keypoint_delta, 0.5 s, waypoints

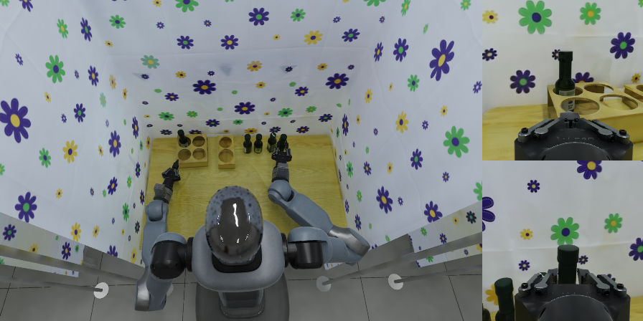R 186 1196 714, 13 21 97, 99 1 -14, 29. L -341 1314 671, 18 21 96, 98 0 -18, 0. Camera 1382, -1 89 45, 100 1 0

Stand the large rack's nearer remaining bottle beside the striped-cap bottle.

R529564560533500495474499503 L500509498500505498500506498
